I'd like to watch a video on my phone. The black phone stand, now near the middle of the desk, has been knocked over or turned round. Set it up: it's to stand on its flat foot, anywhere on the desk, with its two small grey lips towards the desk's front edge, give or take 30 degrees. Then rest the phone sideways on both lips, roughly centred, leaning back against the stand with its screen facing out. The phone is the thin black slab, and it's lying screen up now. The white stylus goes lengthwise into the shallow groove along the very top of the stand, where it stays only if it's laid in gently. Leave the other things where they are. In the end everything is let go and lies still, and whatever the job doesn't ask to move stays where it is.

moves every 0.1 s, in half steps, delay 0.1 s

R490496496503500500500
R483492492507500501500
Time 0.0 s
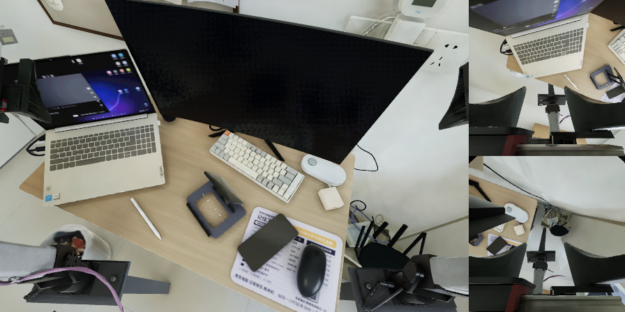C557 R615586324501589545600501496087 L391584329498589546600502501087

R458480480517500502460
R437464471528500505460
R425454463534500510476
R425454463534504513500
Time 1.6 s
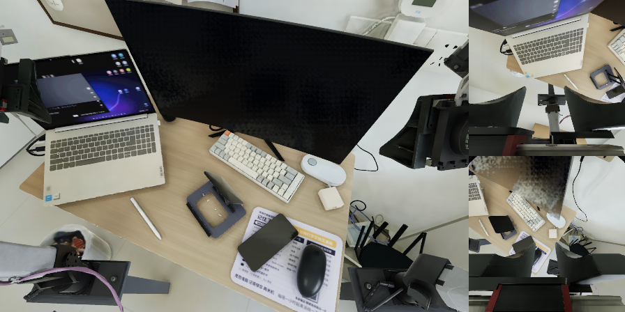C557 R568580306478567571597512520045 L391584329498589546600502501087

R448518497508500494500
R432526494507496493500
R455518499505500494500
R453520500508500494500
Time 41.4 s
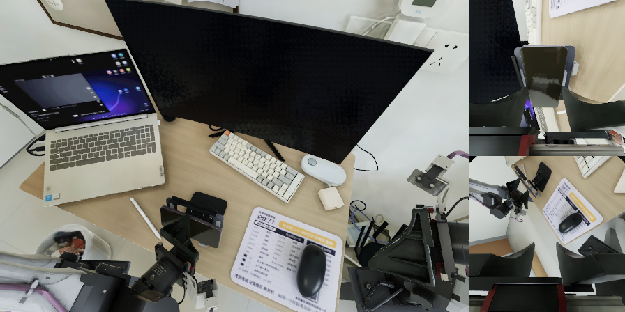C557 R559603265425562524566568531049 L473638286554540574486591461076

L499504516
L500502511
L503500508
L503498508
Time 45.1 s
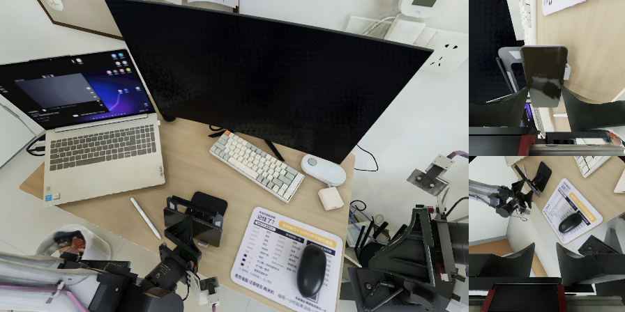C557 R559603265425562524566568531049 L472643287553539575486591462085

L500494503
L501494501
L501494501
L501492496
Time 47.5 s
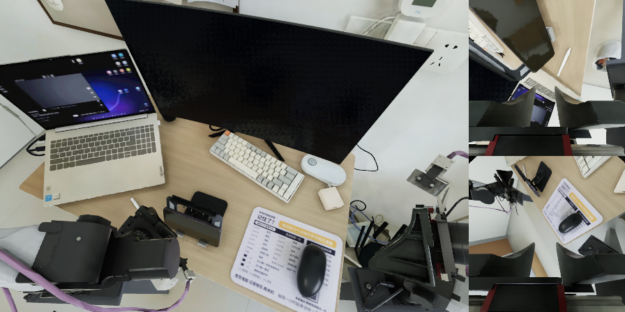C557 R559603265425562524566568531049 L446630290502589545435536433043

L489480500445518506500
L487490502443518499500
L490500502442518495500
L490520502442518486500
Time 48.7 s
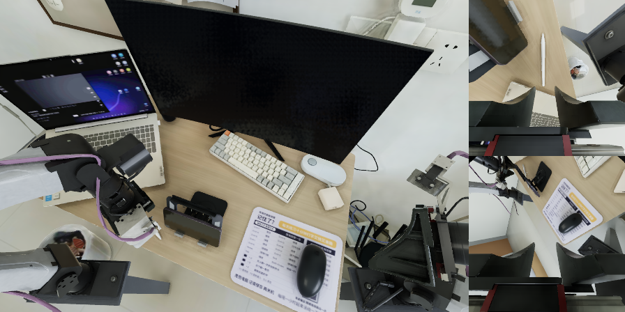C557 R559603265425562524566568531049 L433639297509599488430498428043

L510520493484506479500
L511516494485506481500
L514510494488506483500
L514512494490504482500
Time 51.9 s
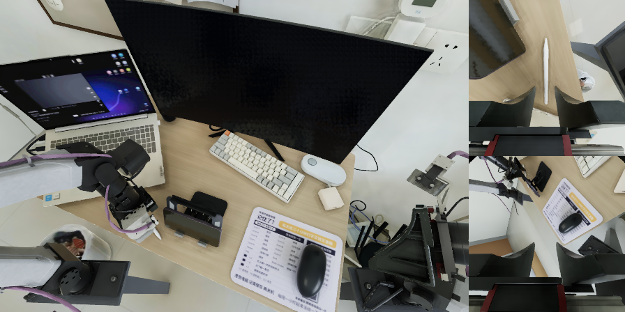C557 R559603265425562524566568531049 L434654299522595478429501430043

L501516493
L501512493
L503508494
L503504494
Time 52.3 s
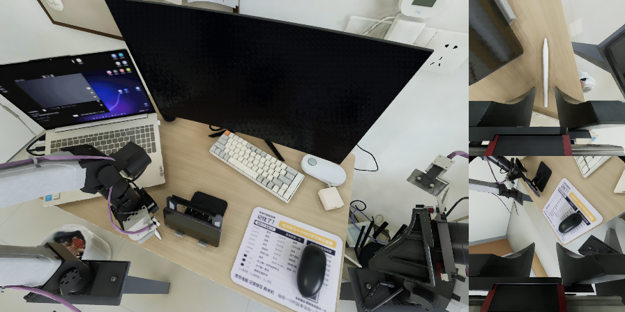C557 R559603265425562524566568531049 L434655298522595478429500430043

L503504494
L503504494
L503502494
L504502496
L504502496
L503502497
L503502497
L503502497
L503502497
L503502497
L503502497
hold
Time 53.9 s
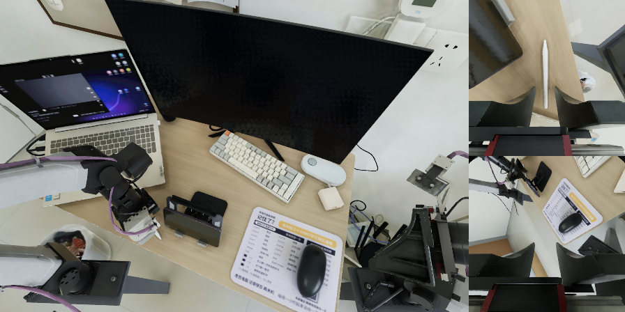C557 R559603265425562524566568531049 L434656298522595477428500431023

L500506497499500501477
L498504496499500501493
L498496496499500501493
L499486499499500501493
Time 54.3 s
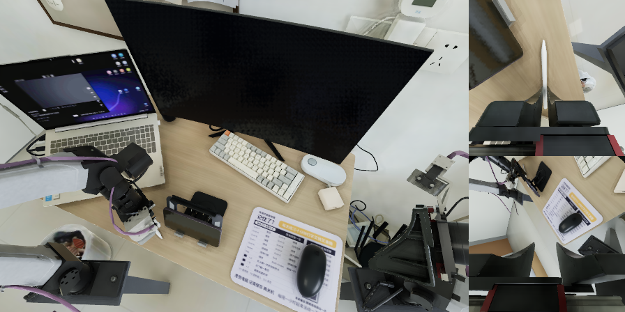C557 R559603265425562524566568531049 L434656298522595477428500431008

L501468499
L504450504503498500492
L520422516510494495492
L532402522514490497492
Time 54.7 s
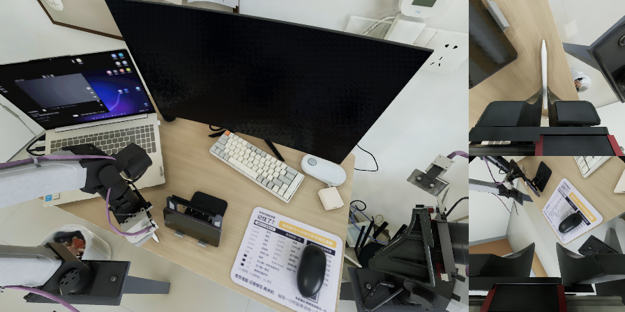C557 R559603265425562524566568531049 L433651296520595474428496431008

L546388521516482498492
L553382520517476499492
L559376516518468498492
L561372516520462499492
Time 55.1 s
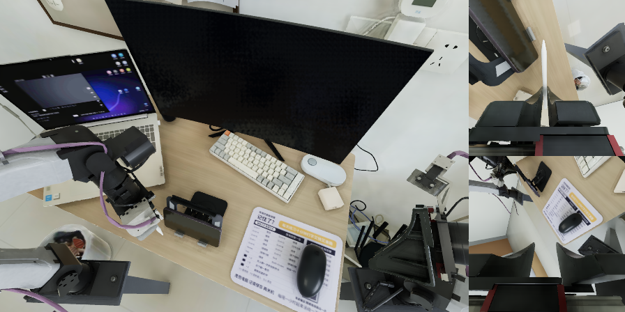C557 R559603265425562524566568531049 L442634297522595480432500427008

L563374515518458498492
L563380515517456497492
L558418514511454497492
L551448512510456495492
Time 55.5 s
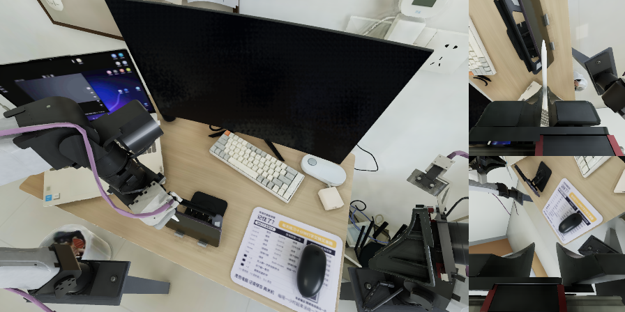C557 R559603265425562524566568531049 L455616297528596490444508418008

L537470510507462498492
L534482513507468496492
L530490515508472494492
L526494513508476494492
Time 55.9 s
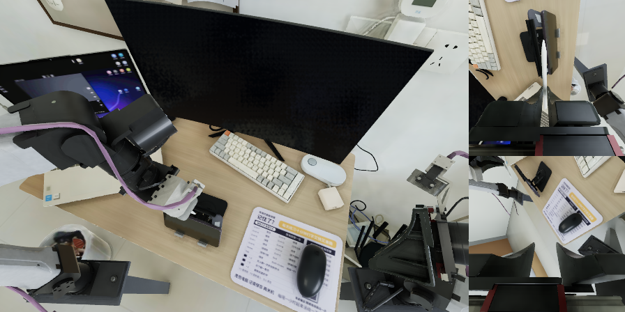C557 R559603265425562524566568531049 L461615297531595495456509410008

L517496511506480497492
L510498510506484500492
L507504510506486500492
L507506510506488500492
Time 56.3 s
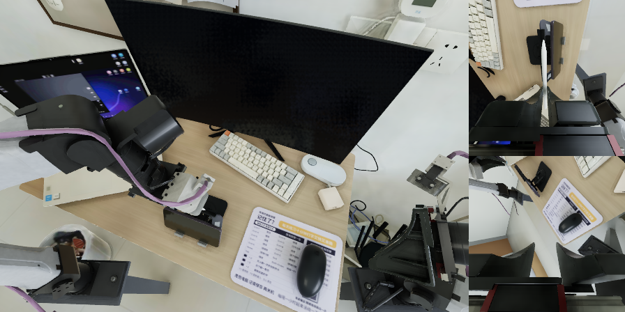C557 R559603265425562524566568531049 L465615298534594499463512408008

L504510507504488501492
L502510507504490501492
L499506507503492503492
L495504509504494504492
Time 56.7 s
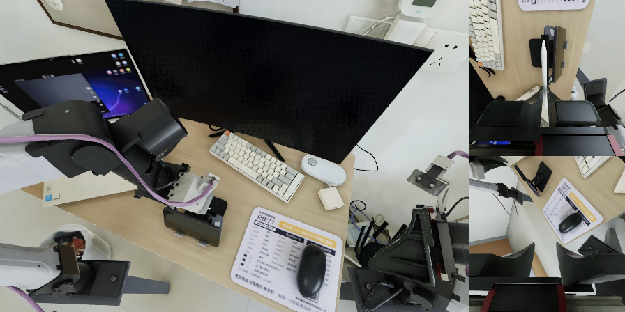C557 R559603265425562524566568531049 L466616298535594500466512407008

L495500509504494504492
L495500509504494504492
L495500509504496504492
L495498509506496503492
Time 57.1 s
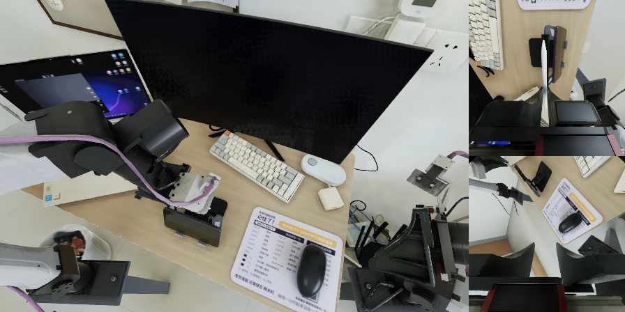C557 R559603265425562524566568531049 L466616298534594500466512407008

L495498509506496503492
L495498509506496503492
L496498507504496501492
L495498509504496501492
L496498507504496501492
L496498507504496501492
L496498507504496501492
L495498509504496501492
L495498509504496501492
L495498506
L495498506
L495498506
L496496507
L496496507
L496496507
L496496507
L496496507
L496496507
L497496506
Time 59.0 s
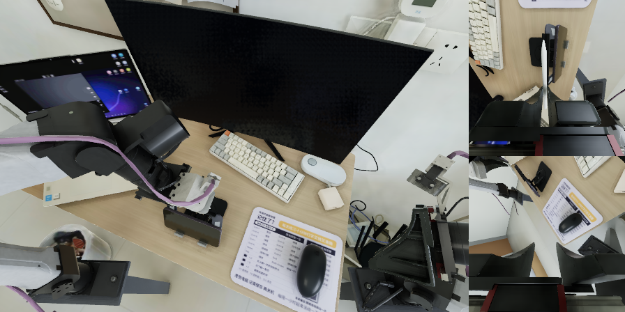C557 R559603265425562524566568531049 L466617298534594501467512406008

L497496506
L497496503
L499496501
L499496501
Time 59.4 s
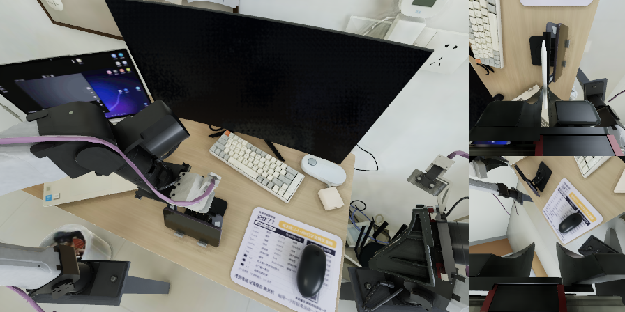C557 R559603265425562524566568531049 L466617298533594502468513406008

L503500500
L508502500
L517512494501502499492
L524520489
L517520491
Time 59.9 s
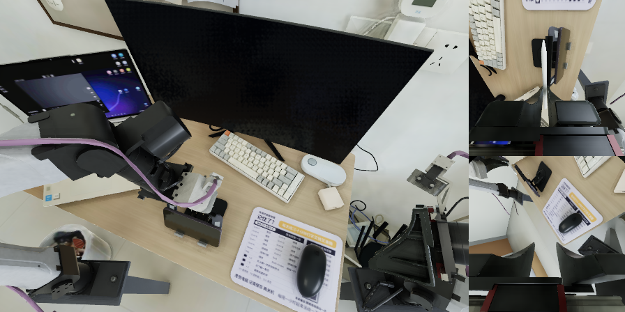C557 R559603265425562524566568531049 L469617298536593503467515407008

L514520494
L514520494
L512518493
L510518493
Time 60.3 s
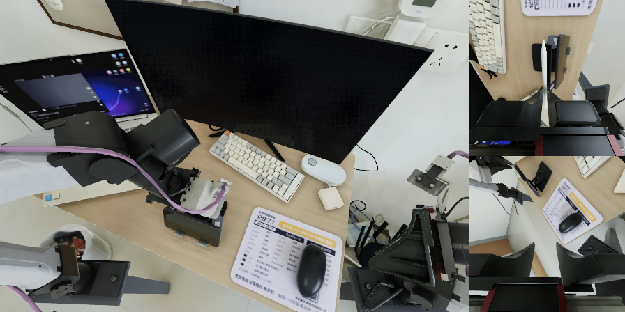C557 R559603265425562524566568531049 L471620297535594503467515407008

L510516495
L508514497
L508514494
L511514494
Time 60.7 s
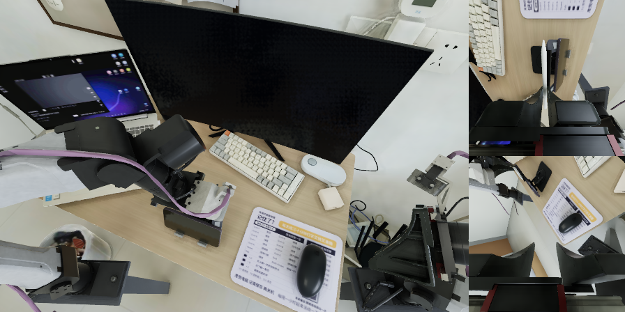C557 R559603265425562524566568531049 L473621297535594503467515407008

L507514496
L506514497
L503512497
L503510497
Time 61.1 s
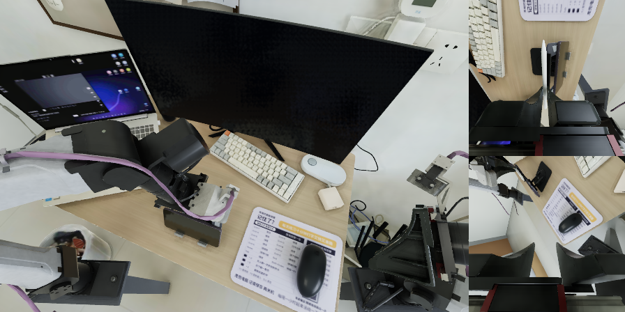C557 R559603265425562524566568531049 L474622296535594503467515407008

L501508499
L501506499
L501506499
L501506499
L500506500
L500506500
L500506500
L500506500
L500506500
L500504500
hold
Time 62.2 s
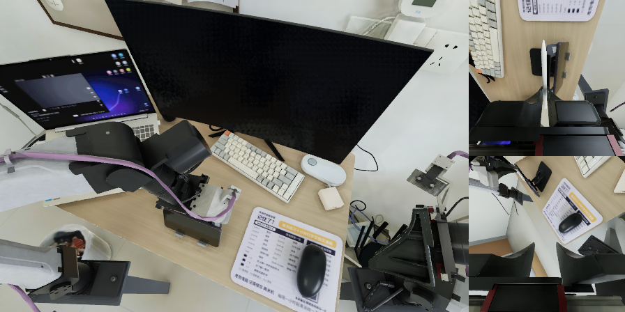C557 R559603265425562524566568531049 L474623296534594502467514407008

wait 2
L500502497501502501492
L498500493500504500492
L498502493
L498504496
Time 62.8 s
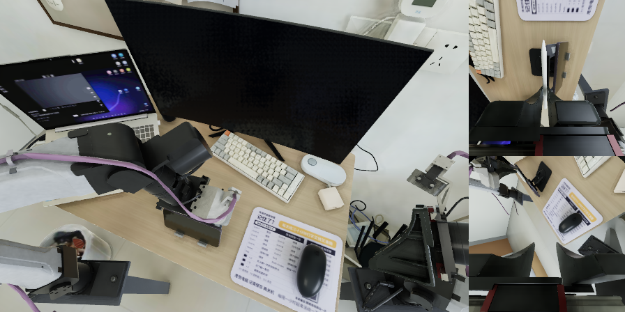C557 R559603265425562524566568531049 L474624295534594502467514407008

hold
hold
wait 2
L500500497501502499514
L500500497501502499510
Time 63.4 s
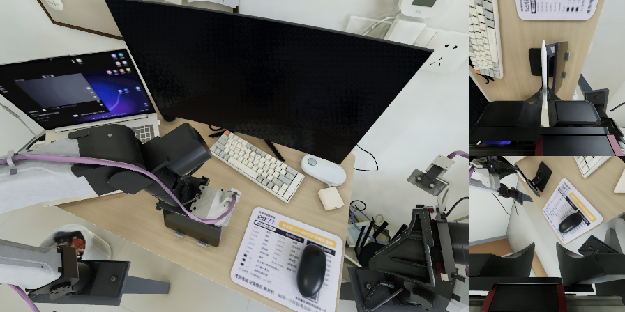C557 R559603265425562524566568531049 L474624295534594502467514407009

L499500499500502500507
L499496501
L500494500
L500494500
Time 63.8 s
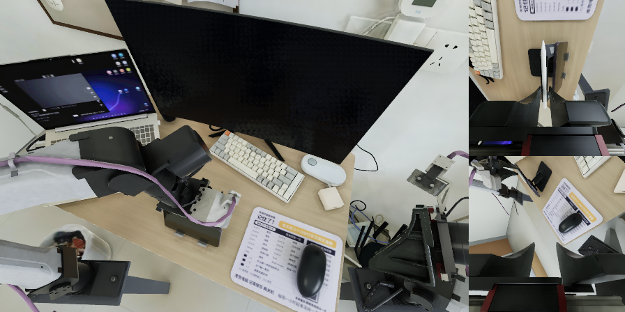C557 R559603265425562524566568531049 L474624295534594502466515407017

L500490500
L500488500
L499478499
L500468497
L501446499
L506430500
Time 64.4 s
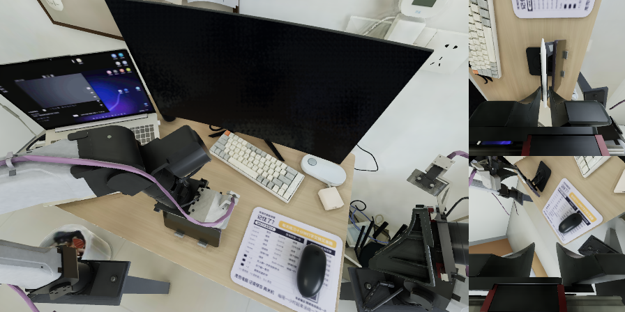C557 R559603265425562524566568531049 L472623294531595501465512407017

L513414504504500493535
L514408502504500493535
L514416505504500493520
L511426505503498494500
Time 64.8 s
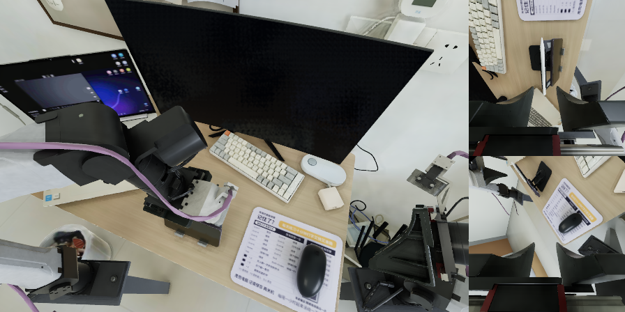C557 R559603265425562524566568531049 L473610293533595501465514407052

L509448505
L510464507
L507476504
L504482504
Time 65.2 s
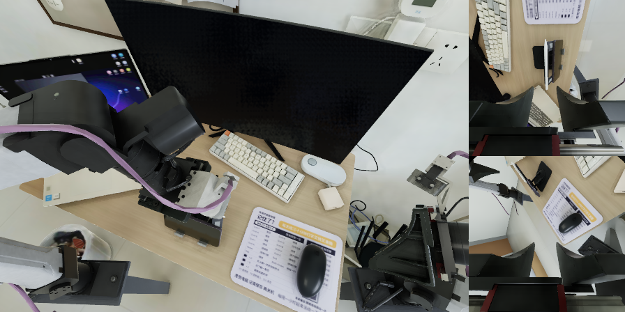C557 R559603265425562524566568531049 L473605294533594502465514407052

L504484504
L504484504
L504484504
L504484504
L504484504
L503488503
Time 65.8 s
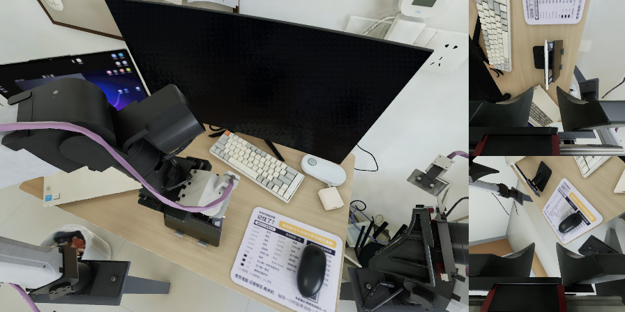C557 R559603265425562524566568531049 L474604294534594502465514407052

L503490503
L503490503
L503490503
L503490503
L503490503
L501492501
